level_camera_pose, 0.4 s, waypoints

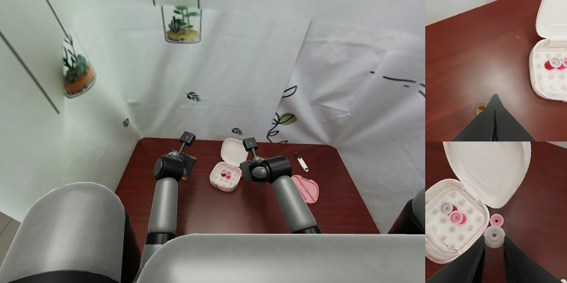R 136 611 438, -15 81 57, 96 -1 27, 19. L -90 592 454, 31 76 57, 88 -1 -47, 0. Base. Camera 697, 0 72 69, 100 0 0
R534653359485581557596499527019 L478648364531576557588499453000 B500500500

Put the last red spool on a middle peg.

R513654358483581556595500530013
